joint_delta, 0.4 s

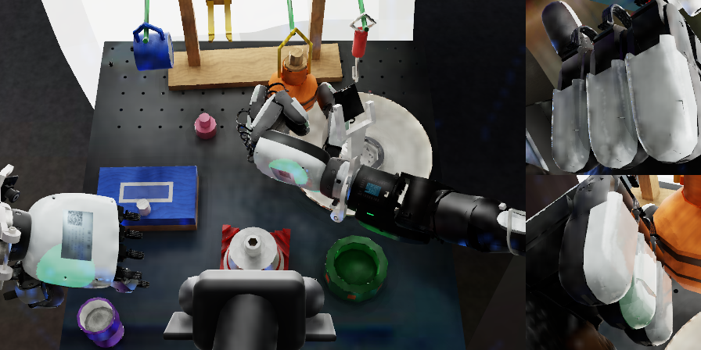R joints -40 -80 76 -31 38 -143, 541 -33 108, 97 3 -25, 3 -100 -2, 61, tips 19 111 78, 23 26 87, 22 75 6, 41 72 -3, 58 70 -12. L joints 29 -25 47 94 -56 -1, 275 201 106, -34 -6 -94, 17 -99 0, 58, tips 25 -112 80, 29 -32 88, 13 -78 8, 31 -76 -3, 47 -74 -13. Camera 3 0 859, 48 1 -87, 0 -100 -1

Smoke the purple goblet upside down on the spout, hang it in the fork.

R524461582437507578485t500500500i500500500m500500500 L500500500500500500507t500500500i500500500m500500500l500500500
